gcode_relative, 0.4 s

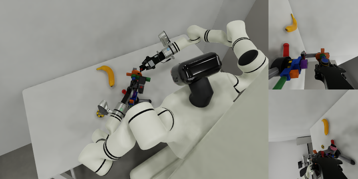R 403 -29 219, 13 90 -42, -22 -39 -90, 14. L 331 63 210, 58 -81 6, -6 2 100, 35. Camera -176 348 1035, 48 -27 -83, -49 -87 0

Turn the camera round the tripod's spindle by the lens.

T1 G91 G1 X-0.3 Y-1.8 Z-1.3 A0.8 B0.6 C0.0 S0.0
T2 G91 G1 X0.0 Y0.1 Z-0.5 A3.2 B-2.5 C-0.1 S0.0
